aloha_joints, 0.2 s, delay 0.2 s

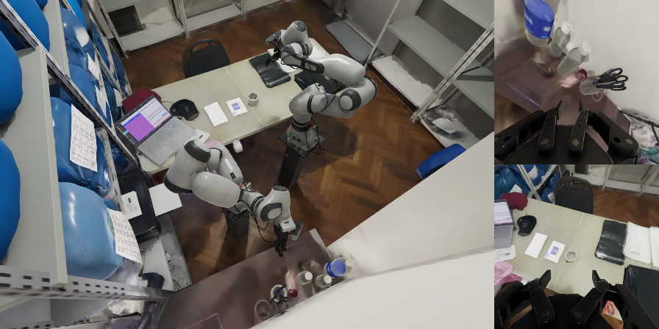R joints -1 -65 -10 -163 -6 126 -7, 344 -373 389, 47 1 -88, 2 -100 -1, 89. L joints -104 -36 -79 -157 -108 128 59, -472 375 155, -52 39 -76, -19 81 55, 40. Camera -511 654 1440, 35 -34 -87, -69 -72 0
[-1.819, -0.631, -1.385, -2.740, -1.893, 2.230, 1.034, 0.45, -0.018, -1.133, -0.168, -2.849, -0.102, 2.201, -0.116, 1.00]

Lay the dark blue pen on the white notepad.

[-1.965, -0.876, -1.620, -2.611, -2.300, 2.500, 1.093, 0.46, -0.018, -1.133, -0.168, -2.849, -0.102, 2.201, -0.116, 1.00]
